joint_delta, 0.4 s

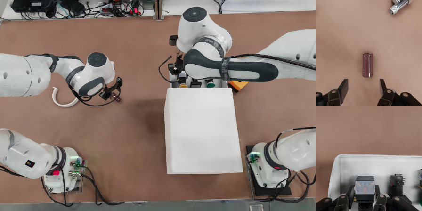R joints 21 1 29 -118 1 119 48, 343 -95 269, -2 1 -100, 4 -100 -1, 36. L joints -28 -1 -11 -150 9 150 -95, 340 262 102, 6 7 -100, 73 -68 0, 55. Camera -95 12 1038, 36 1 -93, -2 -100 -2

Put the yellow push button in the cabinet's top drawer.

R503522500514470507532464 L500497499496502500497499
